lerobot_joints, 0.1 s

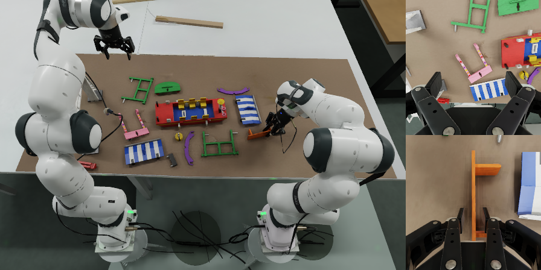R joints -18 0 8 -140 28 117 -130, 398 -352 28, -23 46 -86, 96 26 -12, 32. L joints -4 8 -5 -78 1 83 -5, 574 340 349, -5 1 -100, -2 -100 -1, 88. Camera -189 -7 1126, 46 -1 -89, 0 -100 2
{"right_j1.pos": -18.3, "right_j2.pos": -0.3, "right_j3.pos": 8.2, "right_j4.pos": -139.8, "right_j5.pos": 27.5, "right_j6.pos": 116.7, "right_j7.pos": -130.2, "right_grip.pos": 36, "left_j1.pos": -3.5, "left_j2.pos": 8.0, "left_j3.pos": -4.6, "left_j4.pos": -78.4, "left_j5.pos": 1.1, "left_j6.pos": 82.6, "left_j7.pos": -5.1, "left_grip.pos": 100}

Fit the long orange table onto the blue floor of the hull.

{"right_j1.pos": -18.4, "right_j2.pos": -0.3, "right_j3.pos": 8.3, "right_j4.pos": -139.8, "right_j5.pos": 27.5, "right_j6.pos": 116.7, "right_j7.pos": -130.2, "right_grip.pos": 36, "left_j1.pos": -3.5, "left_j2.pos": 8.0, "left_j3.pos": -4.6, "left_j4.pos": -78.4, "left_j5.pos": 1.1, "left_j6.pos": 82.6, "left_j7.pos": -5.1, "left_grip.pos": 100}
